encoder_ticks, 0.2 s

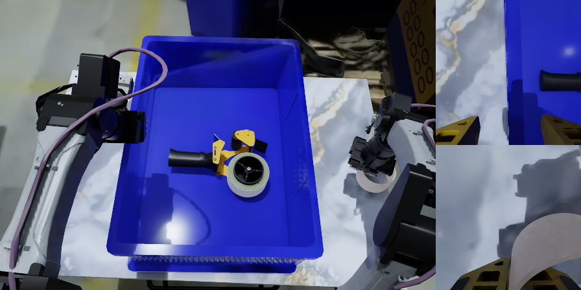R joints -19 113 82 -53 1 5, 363 -360 60, 8 -4 -100, -42 -91 0, 5. L joints -5 90 90 -63 -2 -4, 370 202 242, 45 0 -89, -2 -100 -1, 48. Camera -1 9 871, 47 -1 -88, 0 -100 1
1827,3336,2975,1446,2056,2109,5,1987,3069,3068,1331,2021,2006,48

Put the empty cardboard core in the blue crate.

1827,3315,2975,1441,2058,2108,0,1987,3069,3068,1331,2021,2006,48
